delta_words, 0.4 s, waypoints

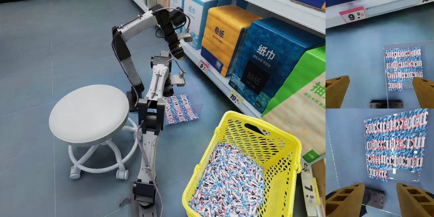R 27 628 696, 16 93 34, 19 31 -93, 48. L 93 509 874, 44 90 5, 14 -2 -99, 94. Camera 821, 0 75 66, 100 0 0

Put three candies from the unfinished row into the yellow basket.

R left 24 down 78 away 18 tipnear 5 ccw 5 tipleft 12 close 10
